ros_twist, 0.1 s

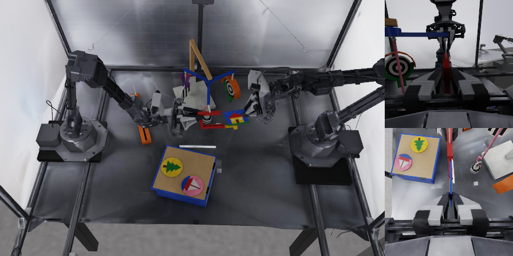R -9 -159 248, 0 64 -77, 100 -5 -3, 4. L -2 -7 223, -5 -97 24, -100 5 0, 10. Camera -742 4 1206, 57 1 -82, 3 -100 0

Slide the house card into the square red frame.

right_twist: {linear: {x: 0.001, y: 0.022, z: 0.003}, angular: {x: 0.00, y: 0.00, z: 0.00}}
right_gripper: {position: 0.000}
left_twist: {linear: {x: 0.000, y: 0.000, z: 0.000}, angular: {x: 0.00, y: 0.00, z: 0.00}}
left_gripper: {position: 0.000}
